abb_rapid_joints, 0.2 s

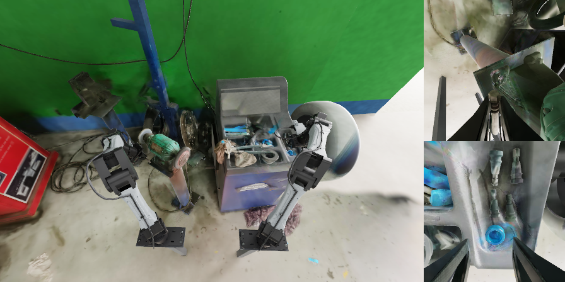R joints -29 130 123 -68 -14 -38, 455 -443 926, 33 8 -94, 18 -98 -2, 47. L joints 33 119 91 -57 24 -14, 385 396 869, 30 -30 -91, 66 -62 42, 12. Camera -120 -1 1676, 62 1 -79, 3 -100 0
T_ROB_R: MoveAbsJ [-29.4,130.0,123.2,-68.2,-13.6,-37.9], vmax, fine, tool0;
T_ROB_R: g_MoveTo 46.7;
T_ROB_L: MoveAbsJ [32.8,118.8,91.0,-56.7,24.4,-14.5], vmax, fine, tool0;
T_ROB_L: g_MoveTo 12.1;

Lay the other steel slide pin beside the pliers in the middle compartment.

T_ROB_R: MoveAbsJ [-29.5,129.1,120.7,-67.9,-11.3,-38.4], vmax, fine, tool0;
T_ROB_R: g_MoveTo 46.6;
T_ROB_L: g_MoveTo 0.0;
